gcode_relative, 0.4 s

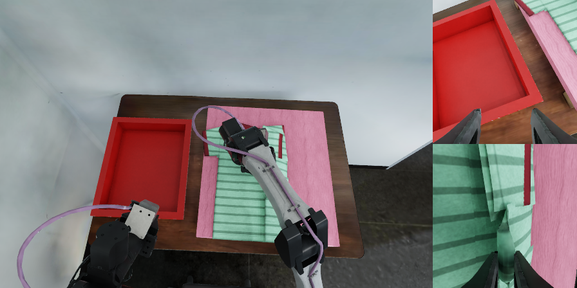R 423 -113 156, 23 -49 -84, -1 -86 51, 12. L 220 208 245, 75 -14 -65, -29 -95 -14, 39. Camera 101 24 951, 43 3 -90, 7 -100 0

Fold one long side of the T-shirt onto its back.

T1 G91 G1 X-0.3 Y0.4 Z-0.6 A0.0 B0.0 C0.0 S0.0
T2 G91 G1 X0.0 Y0.0 Z0.0 A0.0 B0.0 C0.0 S40.4
